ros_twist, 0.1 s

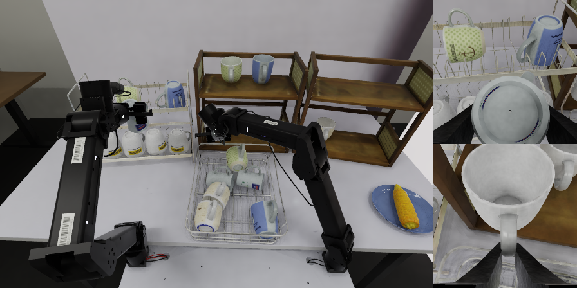R 408 68 125, 69 12 -71, 15 -99 -1, 13. L 270 321 330, 91 -1 -41, -1 -100 1, 61. Camera -322 50 704, 76 2 -65, 2 -100 0

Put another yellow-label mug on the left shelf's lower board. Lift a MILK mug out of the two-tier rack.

right_twist: {linear: {x: -0.006, y: -0.004, z: -0.005}, angular: {x: -0.01, y: 0.02, z: 0.02}}
right_gripper: {position: 0.000}
left_twist: {linear: {x: 0.000, y: 0.003, z: 0.009}, angular: {x: 0.00, y: -0.04, z: 0.00}}
left_gripper: {position: 0.020}
